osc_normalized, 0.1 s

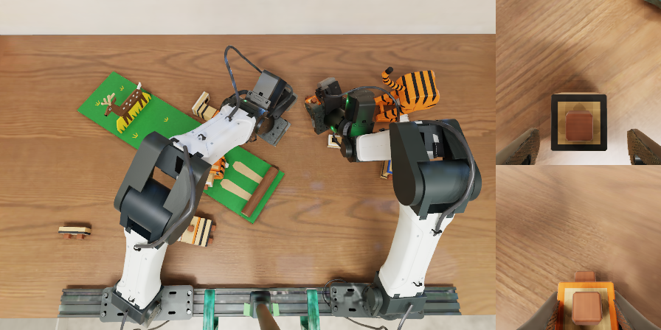R 509 -156 21, 75 43 -50, 50 -87 -1, 31. L 432 -37 44, 35 -32 -88, -64 -76 2, 58. Camera 65 33 784, 33 -1 -95, -1 -100 0

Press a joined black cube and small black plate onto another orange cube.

[0.000, 0.000, 0.000, 0.000, 0.000, 0.000, 1.00, 0.008, -0.008, -0.019, 0.000, 0.000, 0.000, -0.29]
